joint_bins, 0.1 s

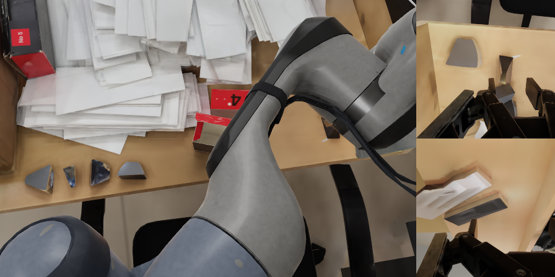R joints -2 -64 -8 -159 -5 127 -6, 353 -506 403, 51 -1 -86, -1 100 -2, 87. L joints 77 -70 -119 -63 -52 106 -57, 269 -262 80, 8 5 -100, -9 99 4, 43. Camera 6 -11 861, 32 0 -95, -13 -99 -5

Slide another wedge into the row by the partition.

128 128 128 128 128 128 128 255 128 128 128 128 128 128 128 123
